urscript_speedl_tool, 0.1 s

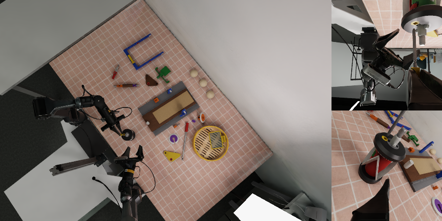R -184 1278 -39, 14 42 90, 84 -52 11, 86. L -255 1199 50, 46 49 -74, 84 2 54, 9. Camera 1400, 0 99 14, 100 0 0

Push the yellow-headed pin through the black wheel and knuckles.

speedl(in_tool([0.000, 0.000, 0.000, 0.00, 0.00, 0.00]), a=5) # right
rq_move(36) # right
speedl(in_tool([0.015, -0.002, 0.004, -0.05, 0.01, -0.01]), a=5) # left
rq_move(255) # left
